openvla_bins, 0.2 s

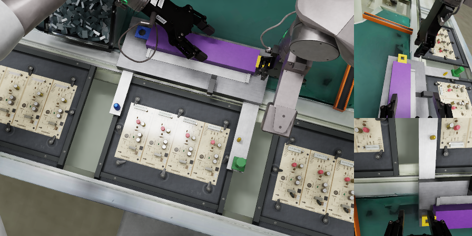R 197 -78 810, 2 19 98, -95 -30 8, 41. L 53 -147 796, 77 49 40, -24 81 -53, 63. Camera 854, -2 -22 -98

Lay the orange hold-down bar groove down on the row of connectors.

145 128 129 130 130 130 151 136 131 123 118 130 127 227
